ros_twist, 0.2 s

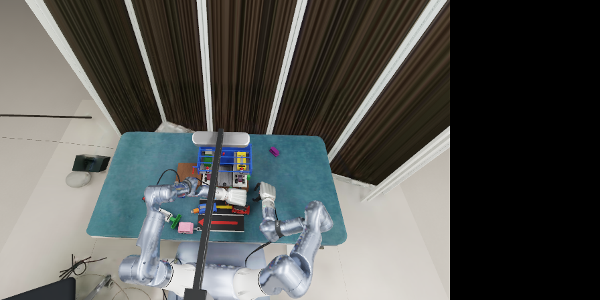R 425 -168 112, 16 72 -67, 98 -21 1, 45, tips -24 92 114, -39 129 134, -34 77 77, -48 82 64, -65 80 58. L 376 -73 78, -1 2 -100, -6 -100 -2, 81, tips -3 80 134, 10 148 148, 13 82 72, 32 78 72, 49 80 66. Camera -93 -35 1273, 56 3 -82, 5 -100 0

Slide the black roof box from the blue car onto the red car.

right_twist: {linear: {x: 0.000, y: -0.020, z: 0.025}, angular: {x: 0.00, y: 0.00, z: 0.00}}
right_gripper: {position: 0.051}
right_thumb: {thumb_x: 0.000, thumb_y: 0.000, thumb_z: 0.000}
right_index: {index_x: 0.000, index_y: 0.000, index_z: 0.000}
right_middle: {middle_x: 0.000, middle_y: 0.000, middle_z: 0.000}
right_ring: {ring_x: 0.000, ring_y: 0.000, ring_z: 0.000}
right_little: {little_x: 0.000, little_y: 0.000, little_z: 0.000}
left_twist: {linear: {x: -0.001, y: -0.022, z: 0.000}, angular: {x: 0.02, y: 0.00, z: 0.01}}
left_gripper: {position: 0.088}
left_thumb: {thumb_x: 0.000, thumb_y: 0.000, thumb_z: 0.000}
left_index: {index_x: 0.000, index_y: 0.000, index_z: 0.000}
left_middle: {middle_x: 0.000, middle_y: 0.000, middle_z: 0.000}
left_ring: {ring_x: 0.000, ring_y: 0.000, ring_z: 0.000}
left_little: {little_x: 0.000, little_y: 0.000, little_z: 0.000}
